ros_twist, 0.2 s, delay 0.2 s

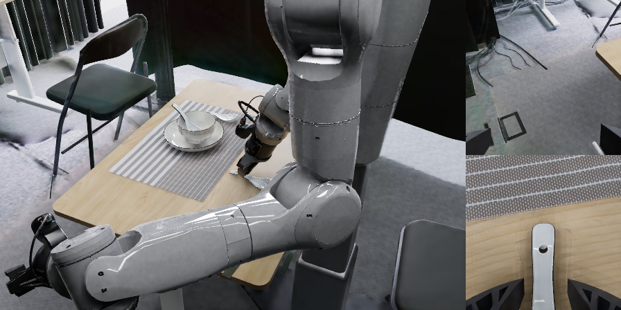R 256 -175 29, 40 -7 -91, -17 -99 0, 30. L 368 414 228, 76 -30 -57, -38 -92 -3, 80. Camera -146 775 843, 34 -73 -59, -91 -42 0

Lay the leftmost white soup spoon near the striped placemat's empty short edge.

right_twist: {linear: {x: 0.006, y: -0.001, z: -0.019}, angular: {x: 0.00, y: 0.00, z: 0.00}}
right_gripper: {position: 0.030}
left_twist: {linear: {x: 0.000, y: 0.000, z: 0.000}, angular: {x: 0.00, y: 0.00, z: 0.00}}
left_gripper: {position: 0.080}
